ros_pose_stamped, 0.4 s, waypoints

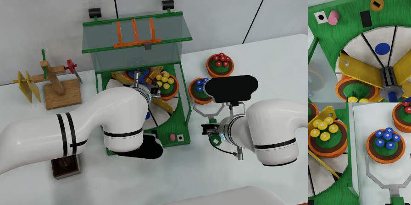R 331 -164 82, 39 -2 -92, -9 -100 -1, 18. L 455 -9 126, 59 -18 -79, 30 95 0, 0. Camera 103 35 782, 42 -8 -90, -19 -98 0
right_pose: {position: {x: 0.3306, y: -0.1645, z: 0.0820}, orientation: {x: 0.979, y: -0.045, z: 0.201, w: 0.002}}
right_gripper: {position: 0.0179}
left_pose: {position: {x: 0.4552, y: -0.0091, z: 0.1259}, orientation: {x: 0.142, y: 0.934, z: -0.048, w: 0.324}}
left_gripper: {position: 0.0000}

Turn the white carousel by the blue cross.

right_pose: {position: {x: 0.3367, y: -0.1664, z: 0.0481}, orientation: {x: 0.979, y: -0.044, z: 0.201, w: 0.003}}
right_gripper: {position: 0.0000}
left_pose: {position: {x: 0.4472, y: -0.0027, z: 0.1524}, orientation: {x: 0.143, y: 0.934, z: -0.049, w: 0.323}}
